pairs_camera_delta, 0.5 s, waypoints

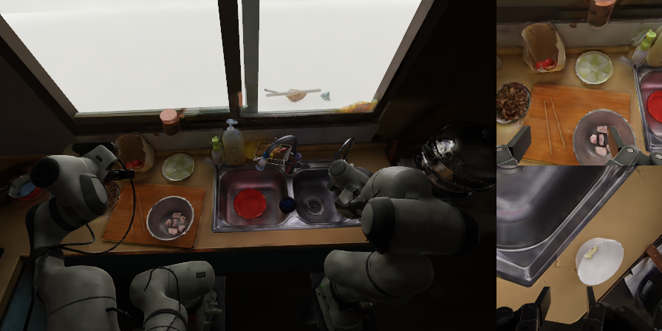R 525 152 1204, 57 40 72, 58 -82 -1, 45. L -459 35 929, 0 4 100, 100 -2 0, 88. Camera 1235, -2 -54 -84

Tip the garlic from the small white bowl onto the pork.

R: position x=+21 y=+12 z=+34 rotation rx=-3.9 ry=+2.7 rz=-6.6 grip=+1 | L: position x=+0 y=+0 z=+0 rotation rx=+0.0 ry=+0.0 rz=+0.1 grip=+1
